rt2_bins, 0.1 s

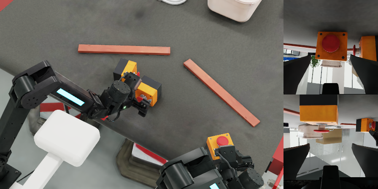R 408 -332 103, 77 57 -30, -60 80 -3, 83. L 486 15 65, 83 -15 -54, 14 99 -7, 84. Camera -297 -466 1350, 50 30 -81, 52 -86 0

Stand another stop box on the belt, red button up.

0 128 128 128 128 128 128 0 130 127 126 128 128 128 0
